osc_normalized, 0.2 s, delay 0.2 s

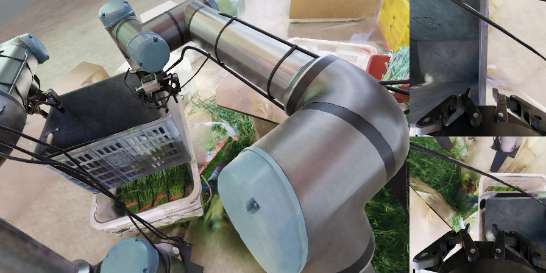R 474 315 267, 9 1 -100, -39 92 -2, 61. L 443 791 272, 9 1 -100, -39 92 -2, 62. Camera -5 2 729, 57 26 -78, 15 -96 -22

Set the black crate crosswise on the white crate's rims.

[-0.021, -0.004, 0.220, 0.000, 0.000, 0.000, -0.40, -0.019, -0.005, 0.214, 0.000, 0.000, 0.000, -0.41]
